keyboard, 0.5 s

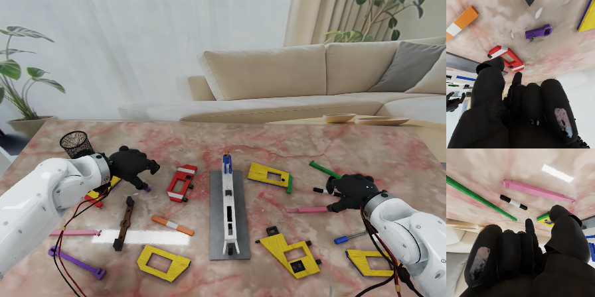R 320 603 366, -51 85 14, -25 1 -97, 39, tips -8 -130 194, 5 -174 190, -26 -133 97, -14 -131 88, 7 -125 77. L -221 591 427, 26 97 -2, 29 -6 96, 37, tips -51 126 194, -38 160 188, -41 124 94, -31 126 85, -12 123 85. Camera 689, 1 73 68, 100 -1 0

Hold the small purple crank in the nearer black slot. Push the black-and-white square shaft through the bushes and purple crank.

R> d21 f10 w2 k2 e1 l4 x6 thumb 2 -2 -1 index 2 3 -1 L> a60 f10 s17 i1 e14 j9 x1
